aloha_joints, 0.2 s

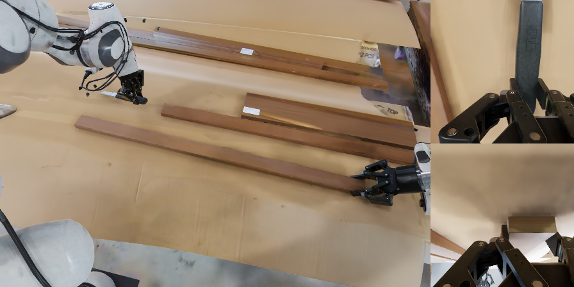R joints 95 -61 -121 -135 -14 146 -105, 463 -310 15, 4 74 -67, -100 5 0, 49. L joints 34 41 -24 -101 18 137 98, 640 456 35, -2 -6 -100, 99 -13 -1, 27. Camera 0 22 765, 57 12 -82, 22 -98 0
[0.597, 0.715, -0.425, -1.766, 0.314, 2.384, 1.714, 0.31, 1.658, -1.060, -2.103, -2.356, -0.252, 2.541, -1.840, 0.55]

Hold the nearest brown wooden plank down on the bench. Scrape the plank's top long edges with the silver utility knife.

[0.560, 0.749, -0.392, -1.740, 0.347, 2.411, 1.676, 0.00, 1.661, -1.058, -2.101, -2.354, -0.253, 2.536, -1.838, 0.10]
